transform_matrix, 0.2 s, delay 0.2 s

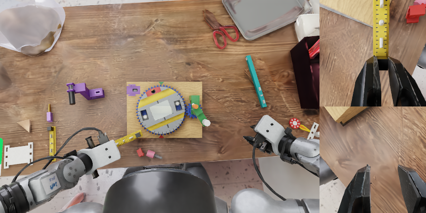R 175 -255 93, 40 44 -80, 76 -65 3, 31. L 154 153 92, 37 -38 -85, -91 -35 -24, 12. Camera 106 9 737, 24 -1 -97, -5 -100 0
right matrix: 0.506 0.762 0.404 0.175 0.620 -0.647 0.444 -0.255 0.600 0.026 -0.799 0.093; gripper: 0.031
left matrix: 0.205 -0.907 0.368 0.154 -0.858 -0.347 -0.378 0.153 0.470 -0.239 -0.850 0.092; gripper: 0.012

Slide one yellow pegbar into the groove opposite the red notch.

right matrix: 0.507 0.762 0.404 0.175 0.620 -0.647 0.443 -0.255 0.599 0.026 -0.800 0.093; gripper: 0.032
left matrix: 0.200 -0.909 0.366 0.156 -0.860 -0.342 -0.379 0.144 0.470 -0.239 -0.850 0.086; gripper: 0.000
